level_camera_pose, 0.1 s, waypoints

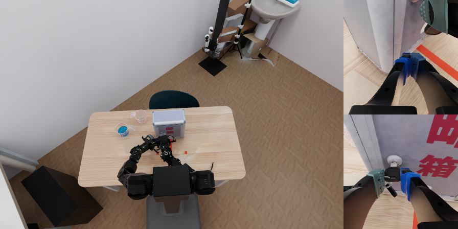R -95 1180 466, -18 42 89, 98 -1 21, 21. L -132 1236 457, 66 41 63, 71 -6 -70, 0. Camera 1320, -2 88 47, 100 2 0
R476795366482542589598499521021 L467809364566541563571494430000

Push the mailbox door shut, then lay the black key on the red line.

R476795366481542589598499521018 L465808365564540565572495431000
